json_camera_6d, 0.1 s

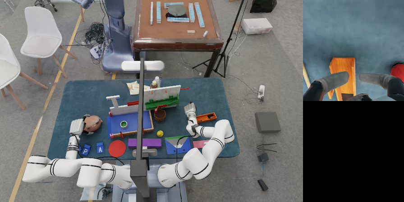R 303 110 1368, 27 52 81, -20 -79 58, 15, tips 3 99 117, -12 115 148, -15 79 83, -30 81 74, -49 81 77. L -410 160 1190, 63 -5 78, -26 -95 16, 102, tips 11 64 143, 22 157 146, 27 71 84, 38 80 72, 51 86 60. Camera 1290, 0 -52 -85
{"right": {"position": [0.303, 0.110, 1.368], "rotation": [-0.943, 0.314, 0.113, -0.195, -0.793, 0.577], "gripper": 0.015, "thumb": [0.003, 0.099, 0.117], "index": [-0.012, 0.115, 0.148], "middle": [-0.015, 0.079, 0.083], "ring": [-0.030, 0.081, 0.074], "little": [-0.049, 0.081, 0.077]}, "left": {"position": [-0.410, 0.160, 1.190], "rotation": [-0.732, 0.304, 0.610, -0.264, -0.952, 0.157], "gripper": 0.102, "thumb": [0.011, 0.064, 0.143], "index": [0.022, 0.157, 0.146], "middle": [0.027, 0.071, 0.084], "ring": [0.038, 0.080, 0.072], "little": [0.051, 0.086, 0.060]}}

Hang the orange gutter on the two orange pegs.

{"right": {"position": [0.317, 0.109, 1.370], "rotation": [-0.929, 0.341, 0.144, -0.200, -0.788, 0.582], "gripper": 0.022, "thumb": [0.003, 0.099, 0.117], "index": [-0.012, 0.114, 0.148], "middle": [-0.015, 0.079, 0.083], "ring": [-0.030, 0.081, 0.074], "little": [-0.049, 0.081, 0.077]}, "left": {"position": [-0.410, 0.160, 1.190], "rotation": [-0.732, 0.304, 0.610, -0.264, -0.952, 0.157], "gripper": 0.102, "thumb": [0.011, 0.064, 0.143], "index": [0.022, 0.157, 0.146], "middle": [0.027, 0.071, 0.084], "ring": [0.038, 0.080, 0.072], "little": [0.051, 0.086, 0.060]}}
